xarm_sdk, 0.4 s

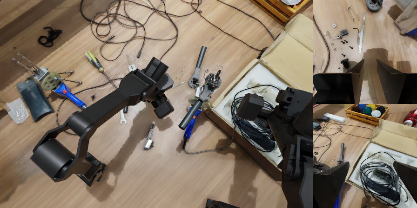R 345 -227 284, 75 0 -66, -1 -100 -1, 86. L 341 84 62, 28 -24 -93, -66 -76 0, 22. Camera 116 24 778, 25 8 -96, 30 -95 0
right.set_servo_cartesian([345.4, -227.5, 283.6, -179.5, -48.7, -0.8])
right.set_gripper_position(850)
left.set_servo_cartesian([341.4, 83.6, 62.0, -179.7, -21.9, -41.0])
left.set_gripper_position(214)

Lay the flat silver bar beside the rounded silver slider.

left.set_servo_cartesian([389.2, 78.6, 53.3, -179.5, -21.7, -50.2])
